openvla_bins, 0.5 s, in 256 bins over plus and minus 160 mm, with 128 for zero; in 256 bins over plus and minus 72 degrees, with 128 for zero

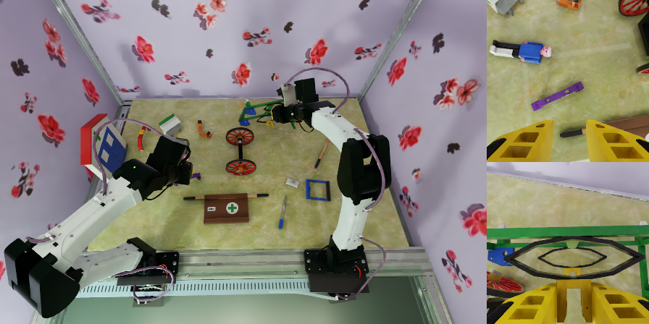R 135 -189 917, -41 -16 90, 89 -27 36, 24. L -198 21 768, 6 -8 99, 99 13 -5, 26. Camera 847, 0 -50 -86

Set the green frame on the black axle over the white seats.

92 181 77 162 95 95 1 128 128 128 128 128 128 72
